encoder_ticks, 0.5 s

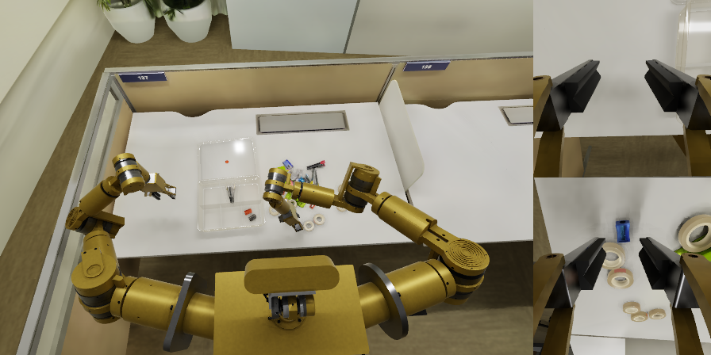R joints -25 106 23 -50 41 114 -32, 326 -114 50, 9 -33 -94, 97 24 1, 37. L joints 25 46 -44 -108 -70 117 -65, 432 443 152, 13 -1 -99, -1 -100 1, 50. Camera -86 43 1266, 46 -2 -89, -5 -100 -1
1764,3259,2314,1483,2513,3340,1682,37,2338,2572,1552,818,1247,3376,1309,50

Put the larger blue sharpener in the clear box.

1735,3260,2284,1485,2501,3304,1651,39,2338,2572,1552,818,1247,3376,1309,52
